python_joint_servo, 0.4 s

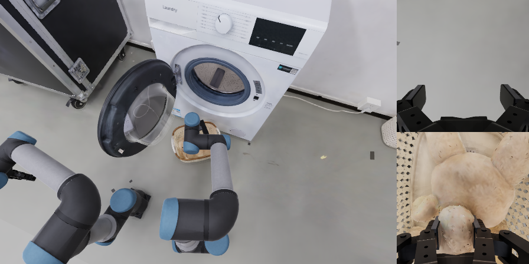R joints -161 -77 109 -122 -90 68, 452 51 137, 0 0 -100, -75 -66 0, 31. L joints -98 -96 102 -96 -90 69, -76 708 308, -1 0 -100, 23 -97 0, 85. Camera 61 -133 1214, 39 15 -91, 36 -93 0
right.servo_j([-2.806, -1.349, 1.902, -2.123, -1.568, 1.192])
right.gripper.move(0.031)
left.servo_j([-1.702, -1.681, 1.782, -1.671, -1.565, 1.203])
left.gripper.move(0.085)

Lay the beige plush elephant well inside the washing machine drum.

right.servo_j([-2.806, -1.425, 1.798, -1.945, -1.568, 1.192])
right.gripper.move(0.000)
